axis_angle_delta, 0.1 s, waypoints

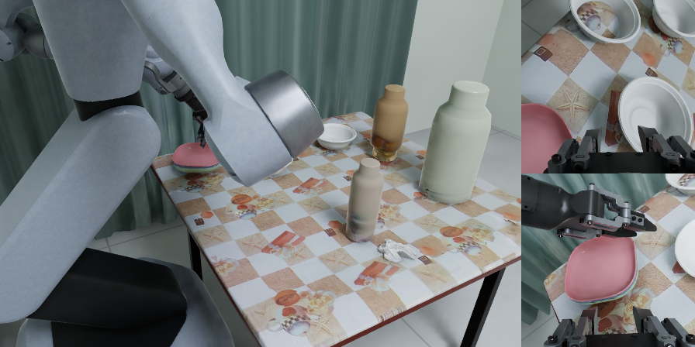R 226 69 125, 9 72 -68, 80 -46 -38, 39. L 318 161 107, 61 -7 -79, 46 -78 43, 40. Camera -108 -840 620, 40 76 -51, 89 -46 0

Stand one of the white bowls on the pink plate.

right position: -0.1 0.0 0.1; rotation: 0.43 0.64 -0.64 0.4; gripper: 4.0
left position: 0.6 -0.4 -0.1; rotation: 0.09 -0.58 -0.81 0.8; gripper: 4.1
